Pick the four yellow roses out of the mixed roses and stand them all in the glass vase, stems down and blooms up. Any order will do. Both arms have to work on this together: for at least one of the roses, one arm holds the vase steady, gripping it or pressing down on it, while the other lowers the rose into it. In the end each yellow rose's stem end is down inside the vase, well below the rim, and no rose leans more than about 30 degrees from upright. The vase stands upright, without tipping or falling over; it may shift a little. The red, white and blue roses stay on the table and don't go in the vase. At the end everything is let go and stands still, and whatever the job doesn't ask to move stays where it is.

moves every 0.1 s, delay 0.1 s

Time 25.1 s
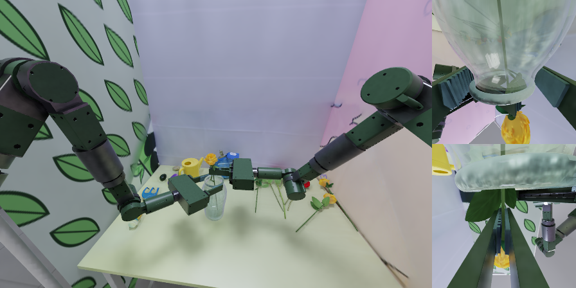C525 R494584370401505514486494401004e591511322 L500596368577515562438500578077e433503313 E500524

R500501500500500500531
R500500500500500500517
hold
hold
hold
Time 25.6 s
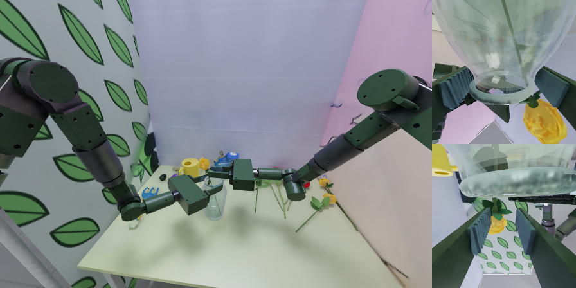C525 R494585370401505514486494401035e590511322 L500596368577515562438500578077e433503313 E500524

hold
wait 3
R504500500
R508500499
R517500497
R525500497
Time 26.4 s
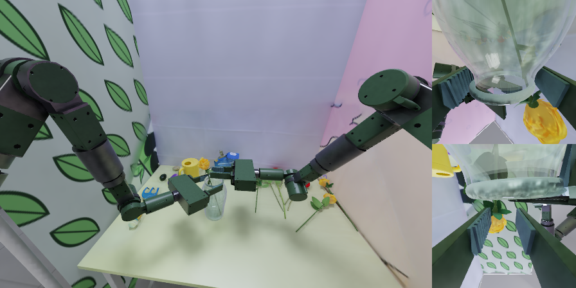C525 R497585369401505514486493401034e592510322 L500595368577515562438500578077e433503313 E500524

R530502500498504497500
R531504503496508495500
R528506508493513492500
R524509512490517489500
R521510515488519486505e478466472
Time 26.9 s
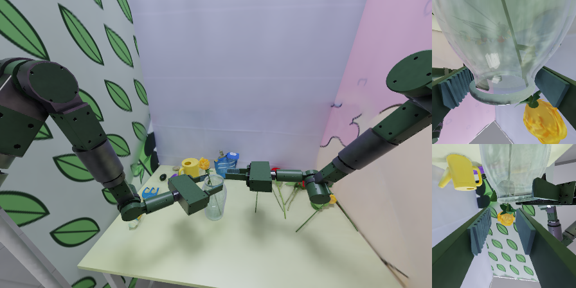C525 R512588371405517528470487406034e596502316 L500596368577515562438500578077e433503313 E500524

R520511516487521485505e467465469
R519511516487521485500
R519512517487522485500
R519512516487522485505
R519512515487521485505
